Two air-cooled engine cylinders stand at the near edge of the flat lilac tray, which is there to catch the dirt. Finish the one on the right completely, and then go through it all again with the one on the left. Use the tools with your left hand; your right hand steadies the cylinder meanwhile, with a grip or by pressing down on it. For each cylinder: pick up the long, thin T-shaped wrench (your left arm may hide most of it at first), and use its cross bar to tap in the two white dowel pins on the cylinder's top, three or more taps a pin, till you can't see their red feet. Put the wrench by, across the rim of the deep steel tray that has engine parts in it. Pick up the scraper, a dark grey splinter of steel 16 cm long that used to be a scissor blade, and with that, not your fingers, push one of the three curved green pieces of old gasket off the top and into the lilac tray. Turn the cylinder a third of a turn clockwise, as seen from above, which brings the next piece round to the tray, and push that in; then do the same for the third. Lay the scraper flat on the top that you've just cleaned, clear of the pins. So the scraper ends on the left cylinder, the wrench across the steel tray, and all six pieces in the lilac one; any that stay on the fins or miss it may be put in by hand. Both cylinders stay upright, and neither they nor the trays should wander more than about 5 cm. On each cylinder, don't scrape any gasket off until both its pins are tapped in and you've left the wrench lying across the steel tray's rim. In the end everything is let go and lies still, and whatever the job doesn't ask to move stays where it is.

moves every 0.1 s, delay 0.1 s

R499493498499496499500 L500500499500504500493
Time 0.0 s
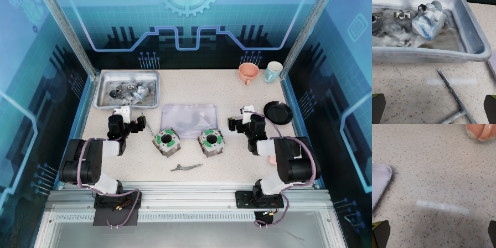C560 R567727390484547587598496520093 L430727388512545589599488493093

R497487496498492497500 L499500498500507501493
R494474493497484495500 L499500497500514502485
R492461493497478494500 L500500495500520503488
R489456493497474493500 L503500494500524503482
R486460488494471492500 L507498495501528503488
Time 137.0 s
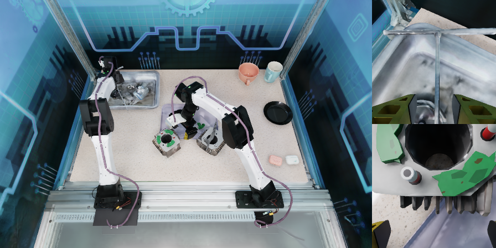C560 R487728368465586463435507576092 L396723445465569563587500548034

R486503499503500502500 L499521505
R487504499503500502500 L499522504
R490504499 L499522504
R491505499 L499524503
R490504500 L499526503
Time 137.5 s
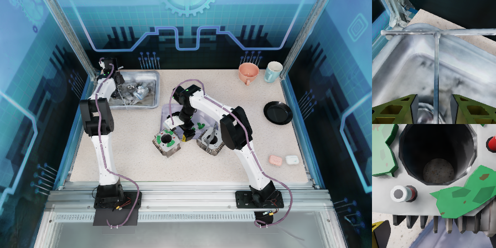C560 R485730367465586463435506575092 L396724446465567565587499548031

R490503500502501502500 L499527502
R491502500 L499528502
R492501500 L499527503
R492499501 L499527502
R493498501 L499527502497500500500
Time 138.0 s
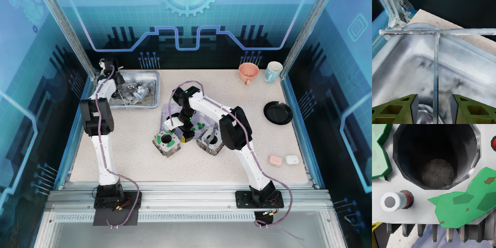C560 R485731367464586463435505576092 L396725446465567565587499548031

R493498500 L499527501496500500500
R493498500 L499526501496500500500
R494498500 L499526501496500500500
R496498500 L499526502496500500500
R498498501 L499524502497500500500
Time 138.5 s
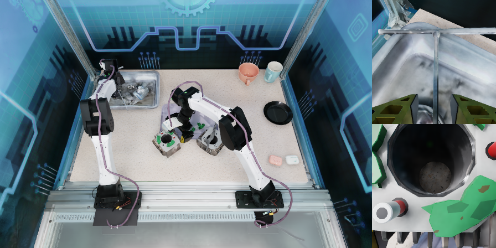C560 R483731367464586464435504576092 L396727446465567565588500548031

R499498501 L499518501
R500498501 L499504502
R500498500 L499495503
L499494502
L499495501
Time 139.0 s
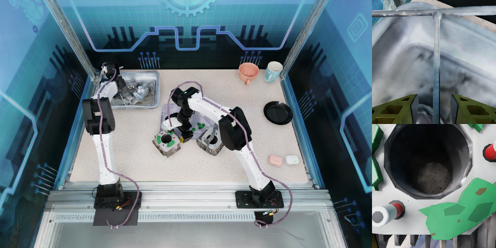C560 R483731367463586465435504576092 L396732446465569563588501548031

L499496501
L500497500
L500497500
L499497500
R500498500 L500497500
R500498501 L500497500
L500497500
L500497500
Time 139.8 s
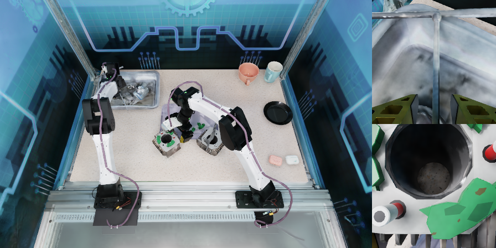C560 R483731367463586465435504576092 L396732446465569563588501548031

L500497500
L499497500
L500497500
L500497500
L500497500
R500499500500500500460 L500498500500500500468
R500499500500500500460 L500497500500500500468
R500499501500500500472 L500498500500500500488
R499499501500500500474 L499498500500499500494
R499499501500500500474 L499498500500499500493
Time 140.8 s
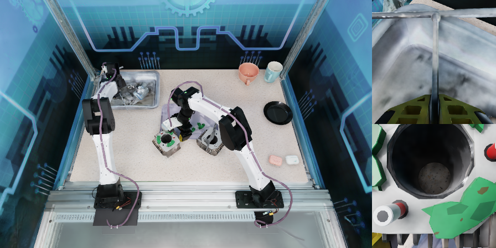C560 R483731367463586465435504576073 L396732446465569563588501548007

R499499501500500500474 L499498500500499500493
L501485497500500500493
L502473494500501500493
L503460490500502500493
L505447487501504500493
L506435488503505500493
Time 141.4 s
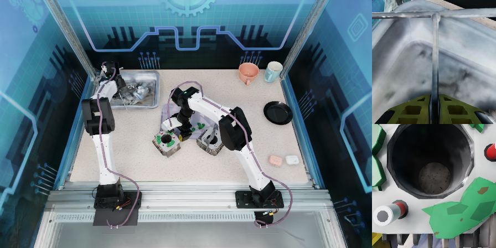C560 R483731367464586465435504576073 L396730444465571561588502548007

L506442492504505500493
L509452484503509500493
L513463474501512500493
L516470465499515500493
L518478461499518500493
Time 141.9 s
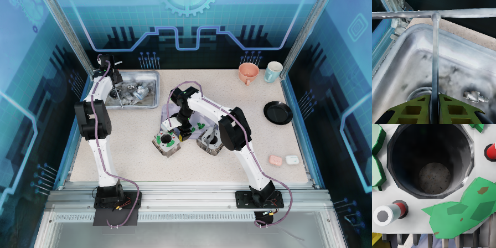C560 R483730367465587465435504576073 L399714438470570564591502541007

L519484460500520500493
L519490464501520500493
L520491467503521500493
L522488469504522500493
L521487471505521499493
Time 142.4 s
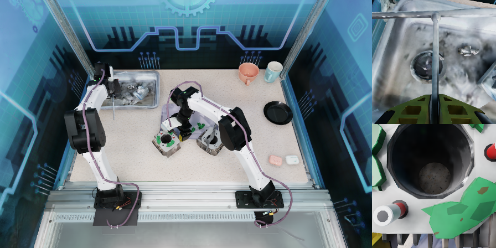C560 R483730367465587465435504576073 L404712419485576564598504519007

L522485470506521499493
L522486468506522499493
L522489469505521499493
L523490467504522499493
L524492465503523499493
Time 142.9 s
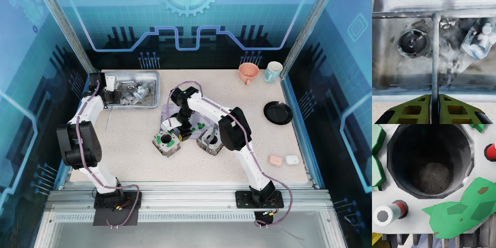C560 R483730367465587465435504576073 L409709405499575566600503498007

L523495464502522499493
L524497461501522498493
L526500457500523498493
L526503457498522498493
L527504455498523498493
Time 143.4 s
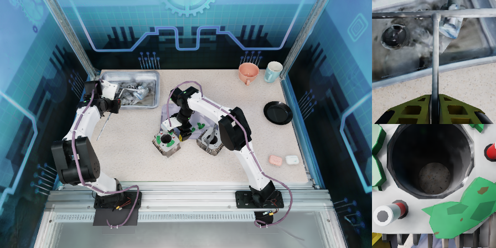C560 R483731367464587465435504576073 L414707392513574565597504476007

L527504454497523497493
L526506454497522497493
L527506452496523497493
L529506450496524496493
L528507451496523496493
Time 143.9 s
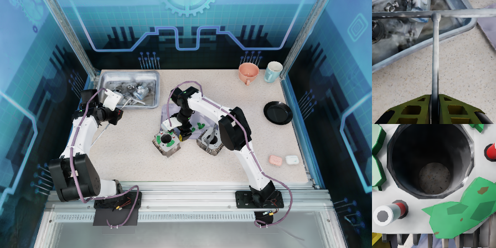C560 R483731367464586465435504576073 L418706380525576561590506457007

L529508449495522495493
L529509447495522495493
L529509447495521495493
L530510446495519495493
L530510445495517494493
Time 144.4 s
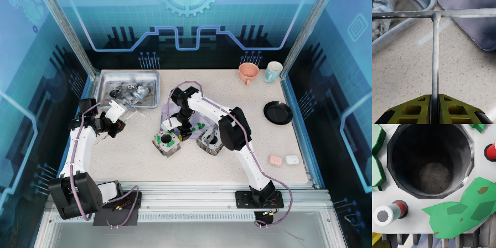C560 R483731367464586465435504576073 L424705365535577553578506438007

L529511448494515494493
L533513452494513493493
L536514457494511493493
L533514464494510493493
L530514479494506493493
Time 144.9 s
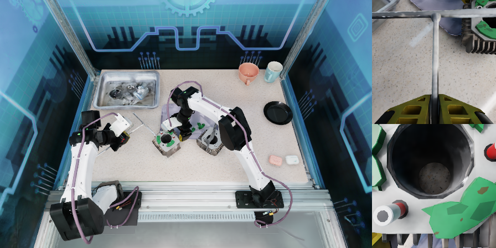C560 R483731367464586465435504576073 L431706351541578548569507428007

L526514491493503493493
L523515496493501494493
L517513502495499495493
L513513506496498496493
L512513506496499496493
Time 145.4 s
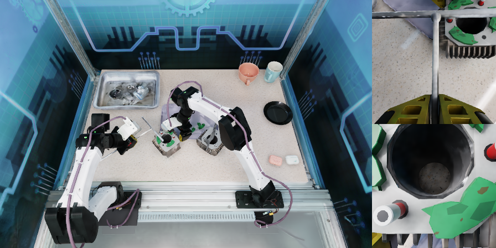C560 R483731367464586465435504576073 L439708348546578543566503425007

L512512506497499497493
L510511504497499497493
L510511503497499497493
L510512503497499497493
L511513503497500497493
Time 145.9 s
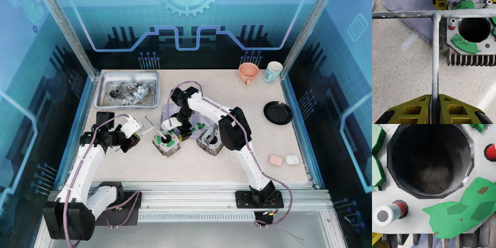C560 R483731367464586465435504576073 L442709351546578544566503425007

L509512502497500497493
L507511500497500497493
L505510499497500497493
L506510498497500497493
L506510497497500497493
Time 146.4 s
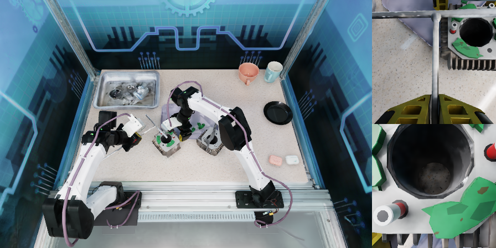C560 R483731367464586465435504576073 L442709352546578544567503425007

L506510497497501497493
L505508497497501498493
L504504499
L504500500
L503500499
